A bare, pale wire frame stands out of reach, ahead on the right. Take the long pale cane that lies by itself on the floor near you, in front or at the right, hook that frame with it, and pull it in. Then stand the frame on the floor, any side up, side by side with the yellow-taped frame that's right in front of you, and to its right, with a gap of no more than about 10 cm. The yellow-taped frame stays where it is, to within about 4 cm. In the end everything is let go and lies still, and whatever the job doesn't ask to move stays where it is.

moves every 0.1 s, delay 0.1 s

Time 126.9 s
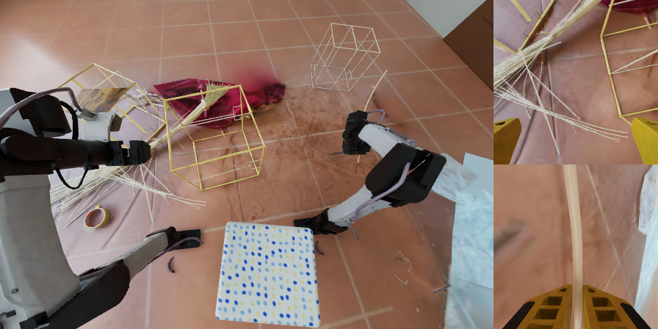C569 R644652327574567491563427473007 L414599299495588547600502507094

R515482494490485493494
R515482494490486493494
R513483492491488494494
R511483493492490494494
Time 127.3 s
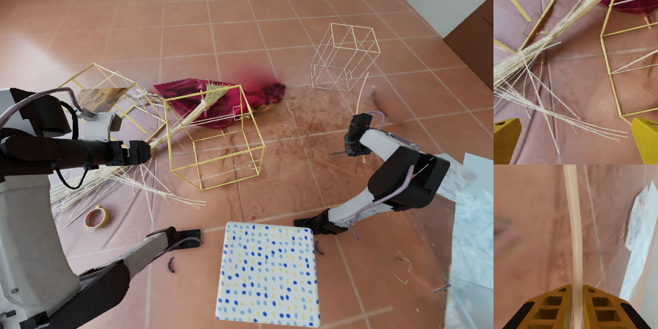C569 R648652327577563497563423489007 L414599299495588547600502507094

R511483493493490494494
R511483495494491494494
R511483494494491495494
R507483494495494496494
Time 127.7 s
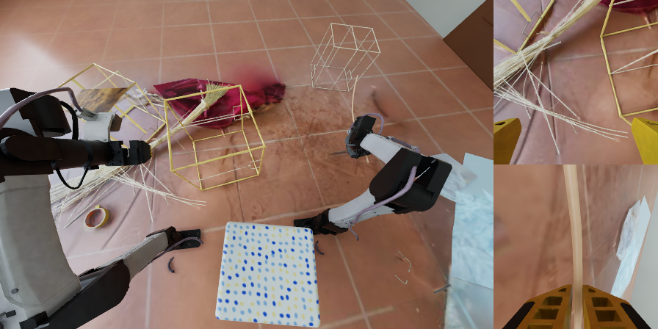C569 R652652327580560501560420499007 L414599299495588547600502507094

R504483493497496497494
R502483495500498497494
R502483495501499497494
R502483495502499497494
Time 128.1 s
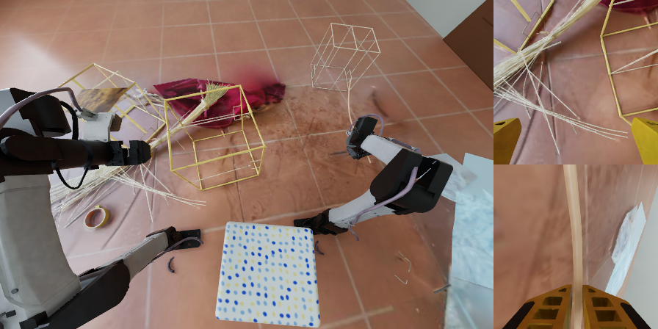C569 R653652327580560502559420506007 L414599299495588547600502507094

R502483495502500497494
R502483495502500498494
R502483496502500498494
R502483496502500497494
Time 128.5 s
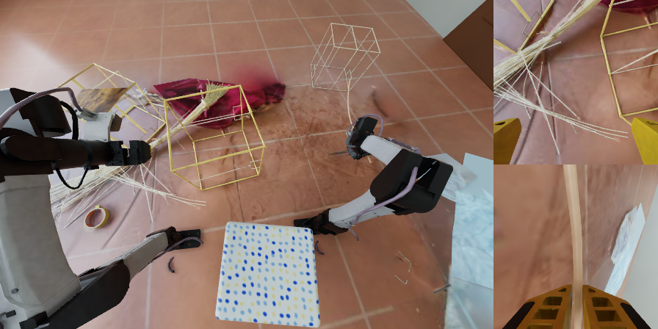C569 R653652327580559502559420506007 L414599299495588547600502507094

R502483496502500498494
R502483496502500498494
R502483496503500497494
R502483496503500497494
R502484495502500498494
R502483495502500498494
R502483495502500498494
R501483495502500498494
R501483496503500498494
R501483496503500498494
R501483496502500498494
R501484496502500498494
R501484496503500498494
R501484496502500498494
R501484496502500498494
R501484495502500498494
R507482507502501494494
R513480519502501491494
R519478531502501488494
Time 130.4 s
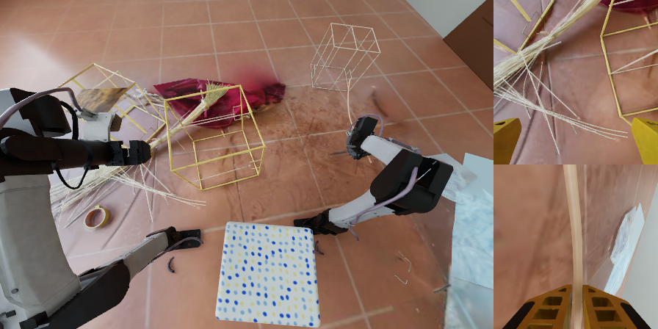C569 R653651328581558502558419506007 L414599299495588547600502507094

R522480537500501486494
R514484524499501489494
R513483525498500489494
R514481531499500488494
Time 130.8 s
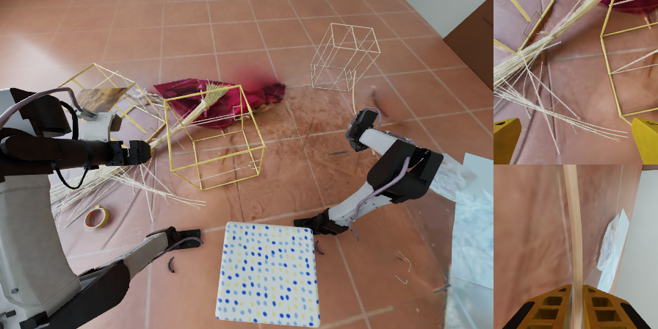C569 R659650338587550502550413504007 L414599299495588547600502507094

R512481527500500490494
R510484527499500491494
R512482532500500491494
R509483527501500492494
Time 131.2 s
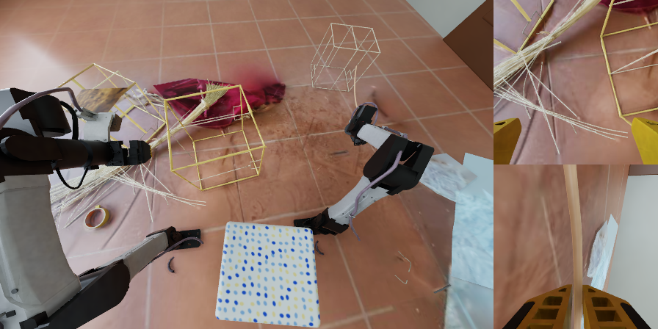C569 R664648347590543503543410503007 L414599299495588547600502507094

R508484528502499493494
R509483533503498493494
R507483528503499494494
R506485529502498495494
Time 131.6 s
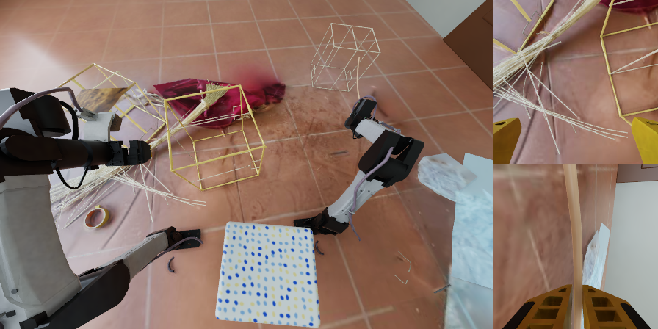C569 R668646357593537506537407500007 L414599299495588547600502507094

R507484535504498495494
R505485528503498495494
R504486530504497496494
R505485535505497496494
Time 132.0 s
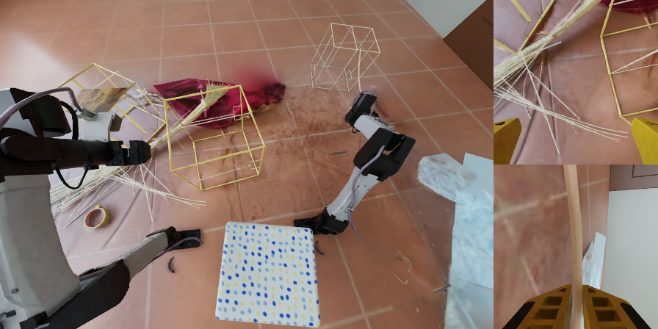C569 R670645366594534509534406497007 L414599299495588547600502507094

R504485529505497496494
R495483526505497497494
R489479527506497498494
R482470527508498499494
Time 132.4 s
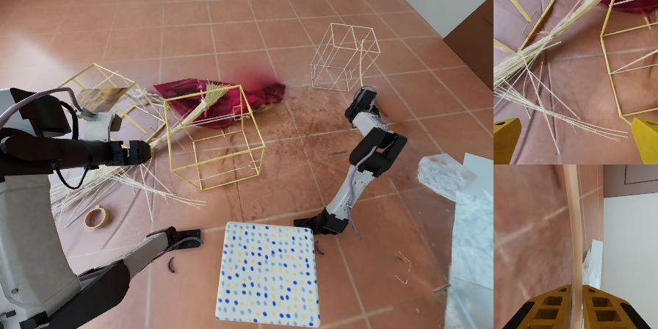C569 R672642375594531512532405493007 L414599299495588547600502507094

R477467522510499499494
R479463517511500499494
R483461513511501499494
R488465500510502499494
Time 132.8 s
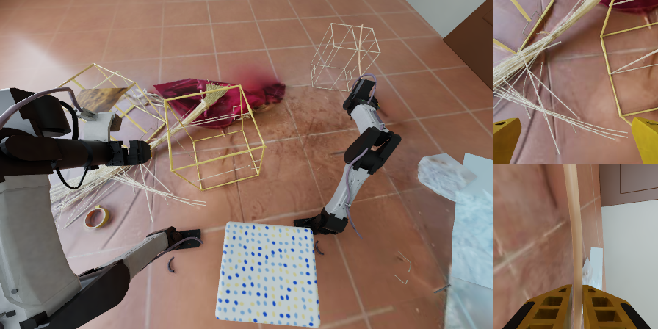C569 R665634382594531517533406489007 L414599299495588547600502507094

R491470488510502498494
R492476471508502498494
R492470459507502498494
R494462453507502498494
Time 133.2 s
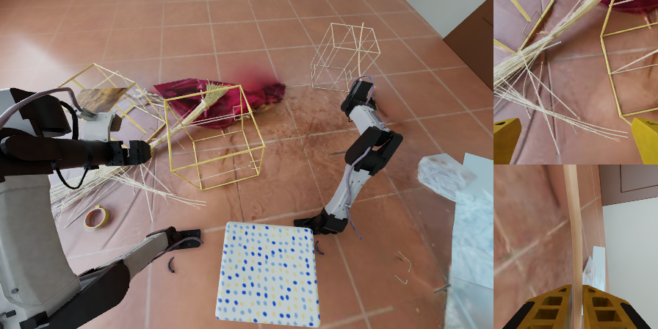C569 R662636378593531517534407486007 L414599299495588547600502507094

R495461452508501498494
R497465452508501498494
R500466451508501498494
R500467452508501498494
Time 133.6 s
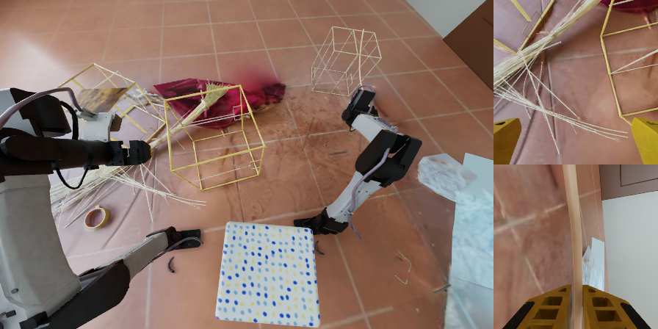C569 R660635364593531517534407487007 L414599299495588547600502507094

R499468452509501498494
R498470453509501498494
R498471454509500498494
R499472454509500498494
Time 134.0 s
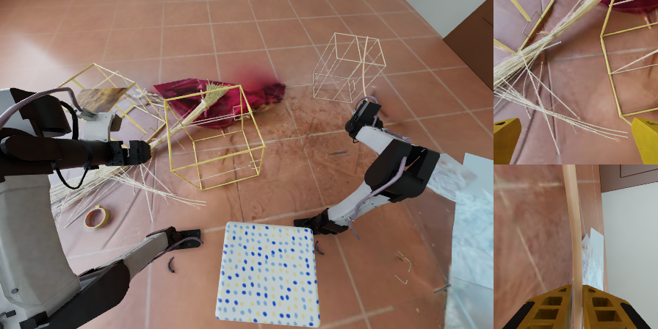C569 R659635348594531516533407487007 L414599299495588547600502507094

R499472454509500498494
R498474455509500498494
R497475456509500497494
R497476456509500497494
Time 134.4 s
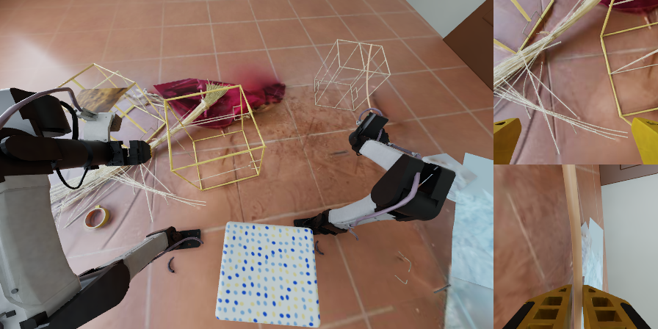C569 R659634333594531516533407487007 L414599299495588547600502507094

R497477456509500498494
R498478456509500498494
R498480457510500498494
R497488461510499498494
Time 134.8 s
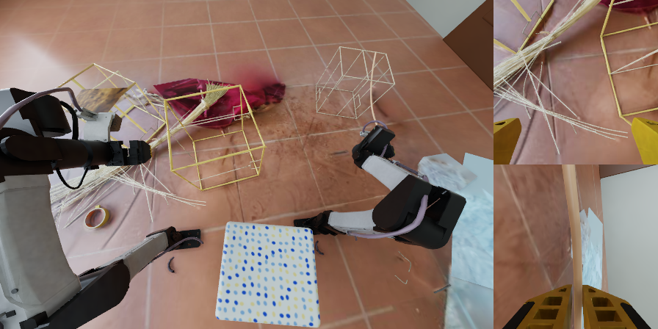C569 R658634318594531515533407487007 L414599299495588547600502507094

R497495466509499497494
R497505477509499498494
R498512486507499498494
R498507493506498499494
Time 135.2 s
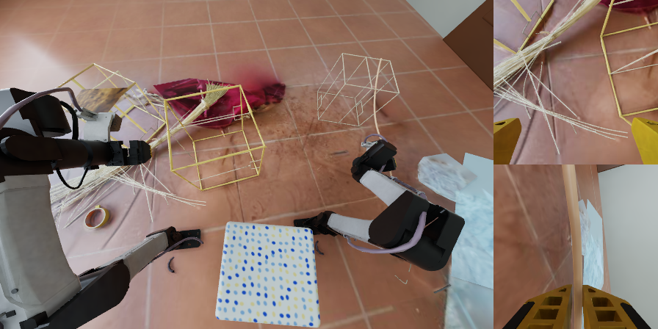C569 R658637307594529516532407483007 L414599299495588547600502507094

R499510495504499500494
R500514496503499500494
R499517496
R499514495
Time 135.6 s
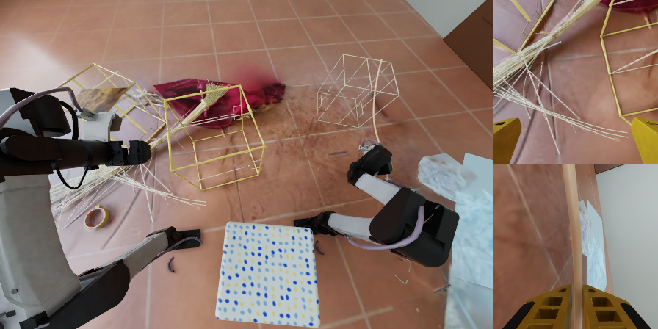C569 R657641306595527518531407480007 L414599299495588547600502507094

R499512496
R500509496
R499510496
R499510496
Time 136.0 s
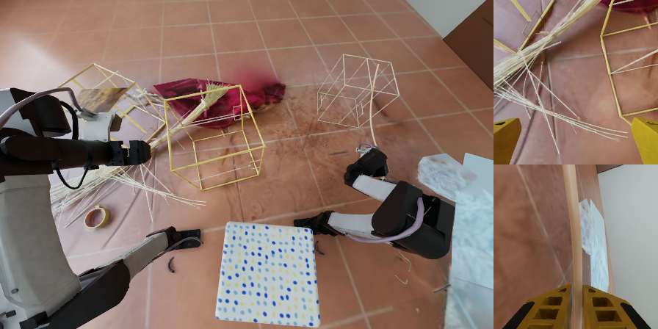C569 R657645305594528518531407479007 L414599299495588547600502507094

R499509496
R499508496
R499506496
R500503497
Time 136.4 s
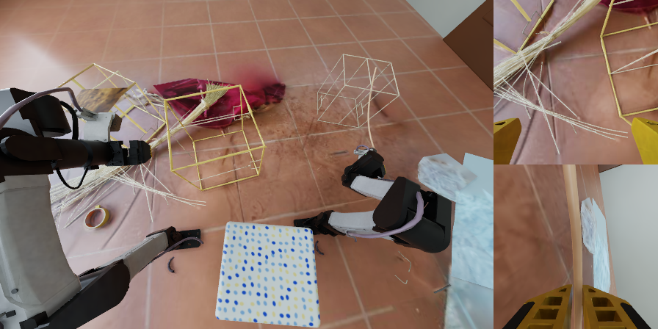C569 R657648304594528518531407480007 L414599299495588547600502507094

R500501498
R500500498
R500499498
R500499498
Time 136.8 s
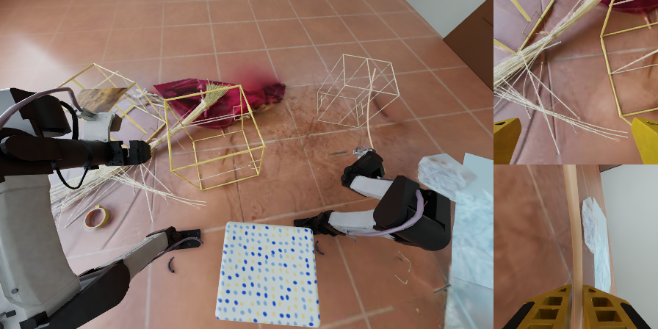C569 R657649304594528518532407480007 L414599299495588547600502507094

R499499498
R499499498
R499499498
R499499498
R499499498
R500498498
R500497499
R501496499
R500496500
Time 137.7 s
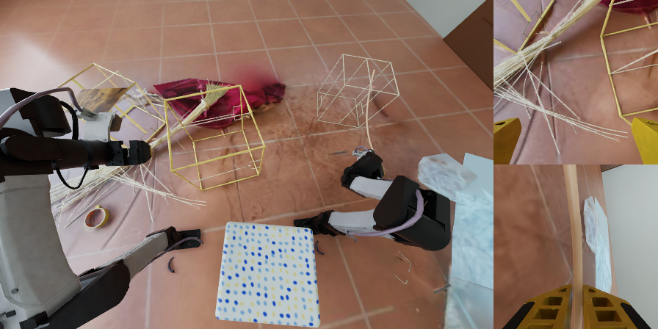C569 R657650304594529518532407480007 L414599299495588547600502507094

R500496500
R500496500
R500496500
R500496500
R500496500
R500496500
R500496500
R500496500
R500496500
R500497500
hold
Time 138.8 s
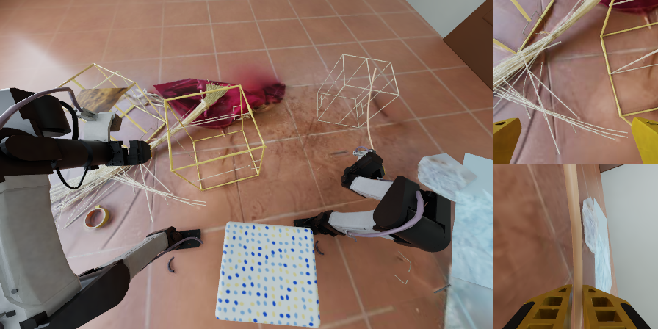C569 R657649304594528518532407479007 L414599299495588547600502507094

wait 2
R509495493496498504494
R518491486492496509494
R527483483490494511494
R532474490491491512494
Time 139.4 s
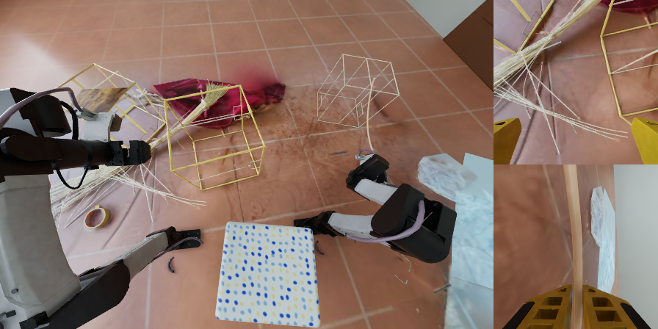C569 R660650297591538514540409487007 L414599299495588547600502507094

R531476493491488513494
R529481493491486515494
R524488494492486516494
R521491494493486517494
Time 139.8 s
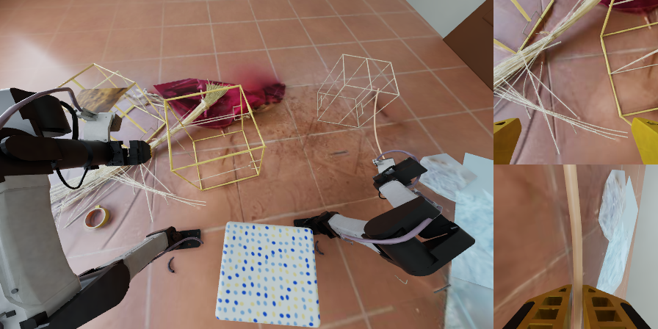C569 R669646288581557511557418500007 L414599299495588547600502507094

R517497495493487518494
R515505493493487520494
R512510490493488521494
R511511487494489521494
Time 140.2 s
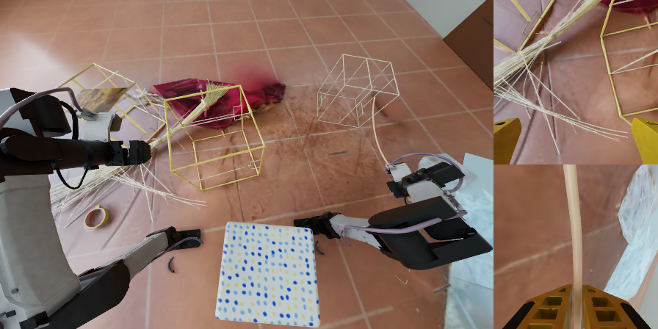C569 R673646281565575510575434511007 L414599299495588547600502507094

R510509483495490521494
R509509480495490521494
R507510476495491520494
R506510473495491520494
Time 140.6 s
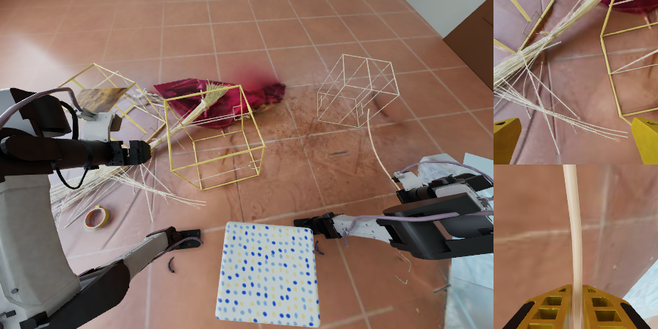C569 R674649272542590506588457519007 L414599299495588547600502507094

R503515471496493521494
R503519471497494521494
R499528476499498519494
R497532481500500516494
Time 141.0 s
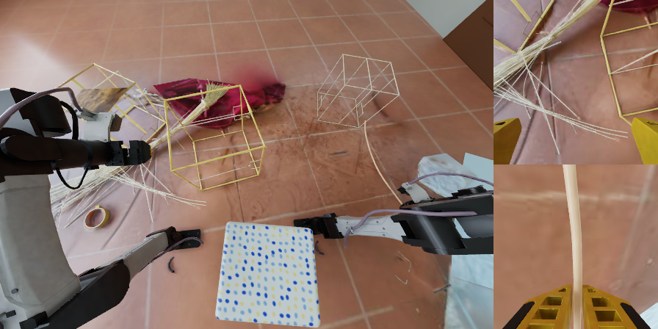C569 R674654260519598501596481521007 L414599299495588547600502507094

R496525490501500511494
R497523494501501509494
R496523496501501509494
R494526495501501510494
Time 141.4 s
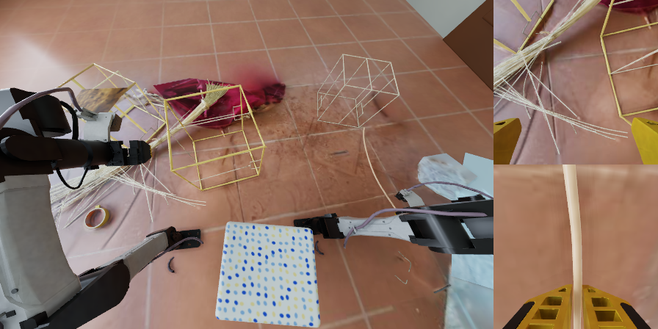C569 R673661255509600500598491518007 L414599299495588547600502507094

R495526496501501508494
R496523499501501506494
R495522501501500506494
R494519501501499506494
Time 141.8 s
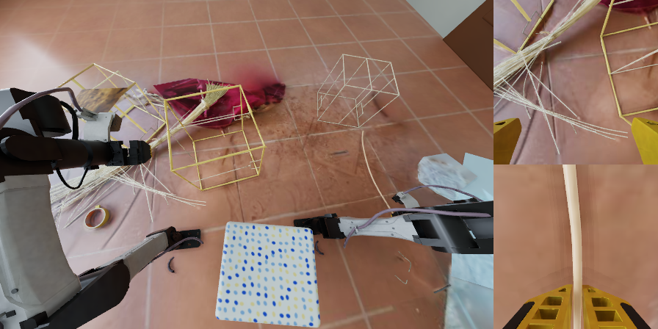C569 R672666253505600499599495516007 L414599299495588547600502507094

R494519501501499505494
R495519501502499504494
R495520502501499505494
R494521502501499505494
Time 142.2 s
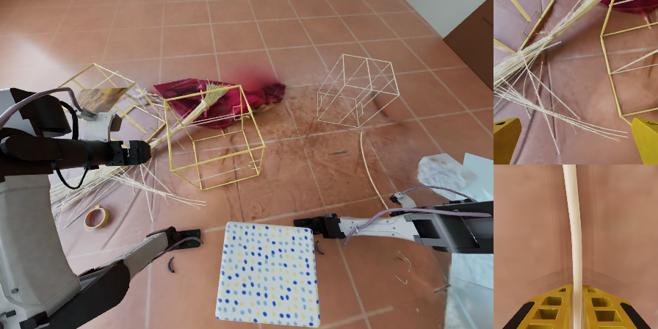C569 R672668253505600499599495516007 L414599299495588547600502507094

R495519502501499505494
R494516502501499505534
R495513502501499505534
R495513502501499505521
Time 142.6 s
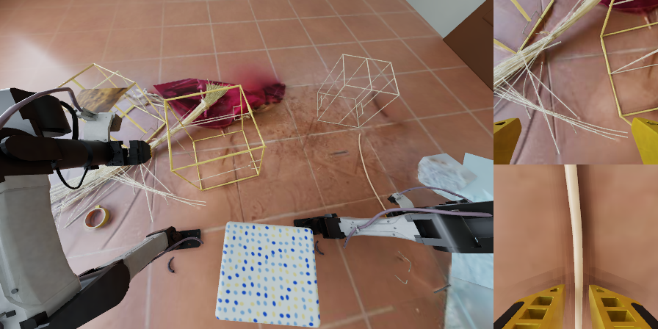C569 R672670253504600499599496516029 L414599299495588547600502507094

R495512502501499505500
R495512502501499505500
R495512502501499505500
R495512502501499505500
R495512502501499505500
R495512502501499505500
R495512502501499505500
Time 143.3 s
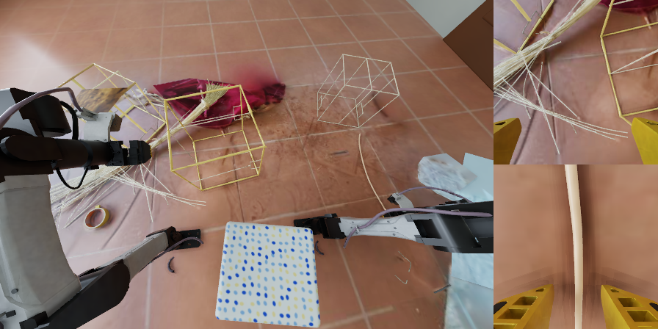C569 R672671253504600500599496516039 L414599299495588547600502507094

R496509502501499503500
R498506501
R497506501
R497506501
R497506501
R497506501
R496494506
R495482511
R495470518501500501500
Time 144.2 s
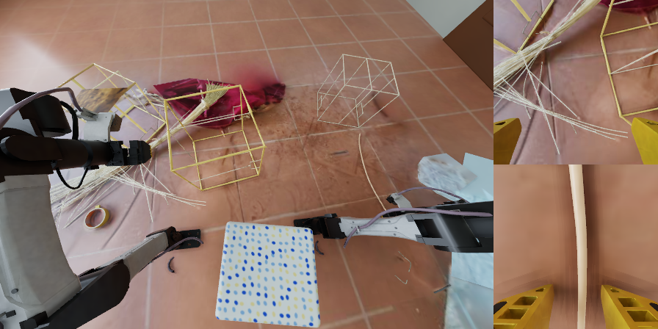C569 R670672253500600500599500516039 L414599299495588547600502507094

R502458524502500497500
R505454533505501494500
R505453537508503492500
R502458543510504492500
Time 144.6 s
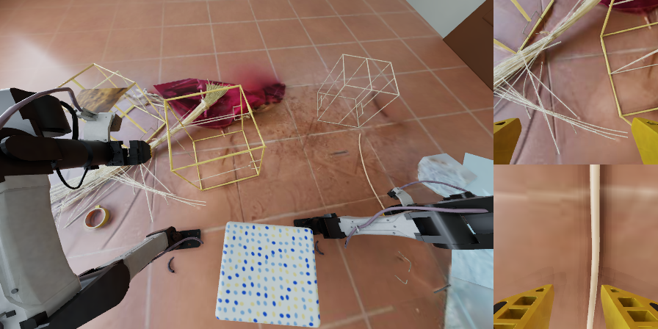C569 R667665259494600502598506517039 L414599299495588547600502507094

R499463546512505492500
R500471534509505494500
R498471535510505494505
R498471538511506494505
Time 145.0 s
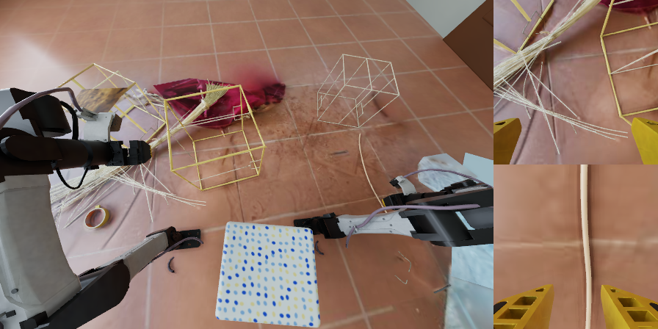C569 R665659271496599510599503514041 L414599299495588547600502507094

R499472533510504494500
R497471536511504494500
R497471539512505494500
R498473533510504494500
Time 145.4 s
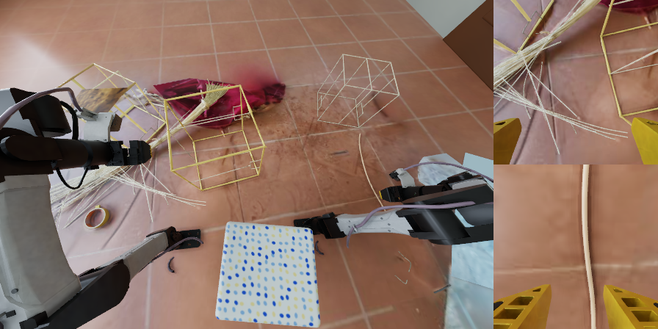C569 R663657280497598518599502510044 L414599299495588547600502507094

R496472535511504495500
R495472538512505495500
R496473533511504495500
R494472535512504496505
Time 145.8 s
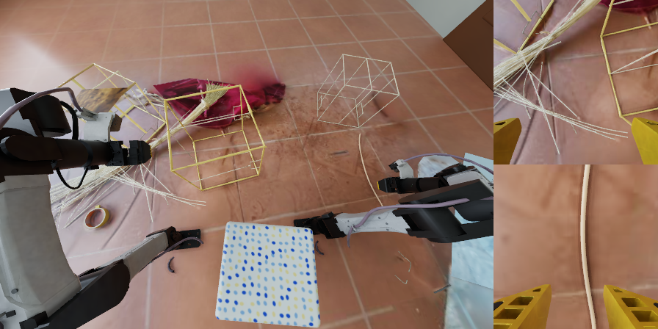C569 R661654290498596527600500507044 L414599299495588547600502507094

R493472538513505496505
R494474532510504496500
R490473534511504497500
R491472537512505496500
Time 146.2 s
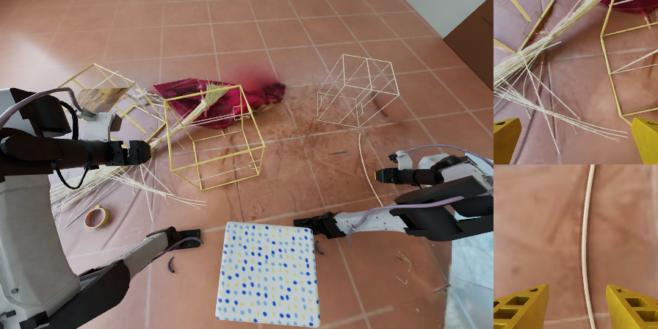C569 R659650300500594535600498504048 L414599299495588547600502507094

R492475531510504496500
R488475532511504498500
R488475535512505499500
R489477528510504499500
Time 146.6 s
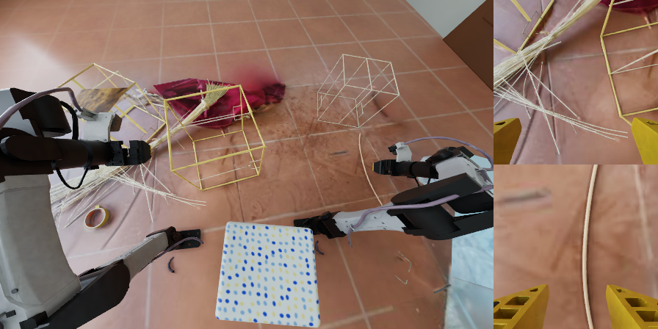C569 R658647310504590543600496500048 L414599299495588547600502507094

R486475531511504499505
R488473535512504498505
R488474528510503498500
R486474530511504499500
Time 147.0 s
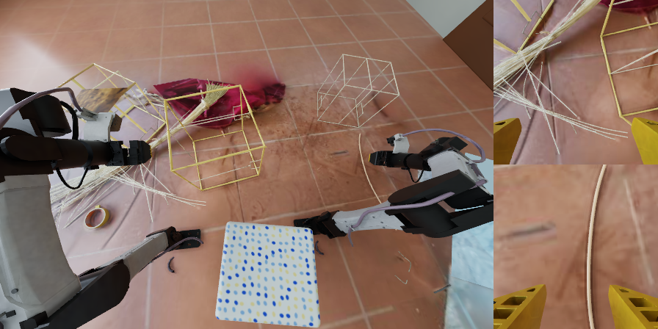C569 R655645320505586551600496497053 L414599299495588547600502507094

R488472534513505498500
R488474528510504499500
R485474528510504500500
R488472533512505499500
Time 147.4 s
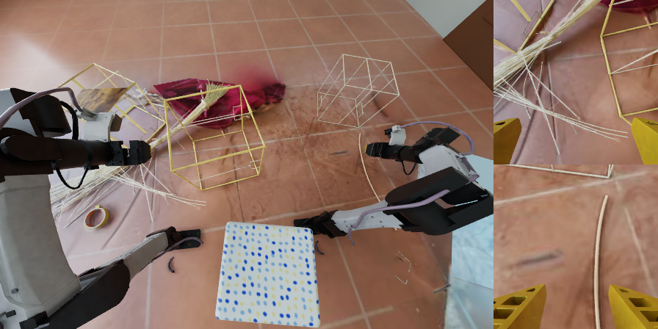C569 R653642330507581558600496493053 L414599299495588547600502507094

R490474527511504498500
R487476528510504500506
R488475532511504500506
R489477526509503499500
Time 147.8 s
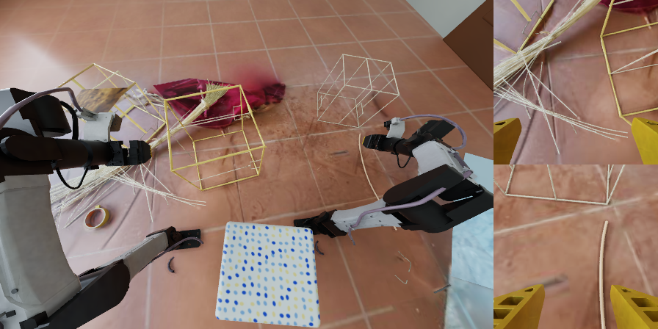C569 R651638340510575566599496490057 L414599299495588547600502507094

R489479528509504500500
R491478533511505499500
R492481527508505499500
R491485528507505501500
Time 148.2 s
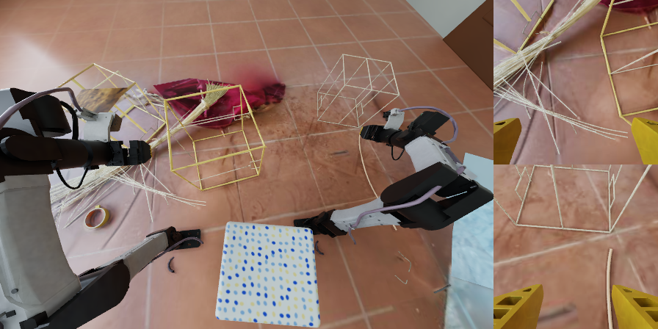C569 R647633350511567573599496488058 L414599299495588547600502507094

R495485532508507500500
R497484528508506499500
R496481528508506499505
R499478527508506498505
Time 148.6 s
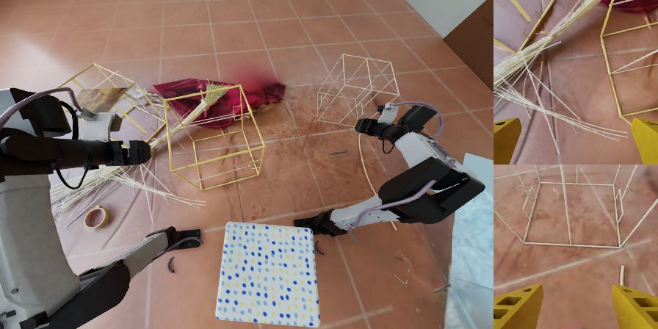C569 R644633358512563577599499485059 L414599299495588547600502507094

R499478527508505498500
R498480523507505498500
R500480520507505498500
R500480518506504498500
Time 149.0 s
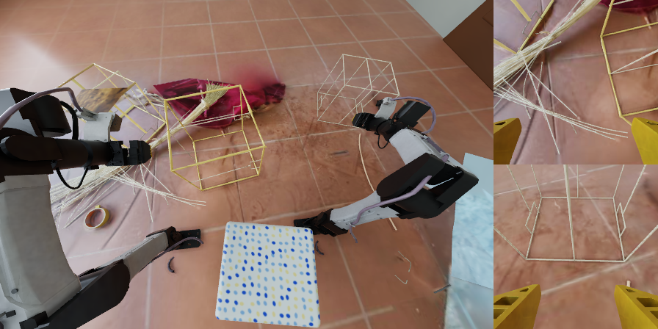C569 R642631364514558580598500483063 L414599299495588547600502507094

R501480516506504498500
R501481515505504497500
R500481515505503497500
R500480515506503497500
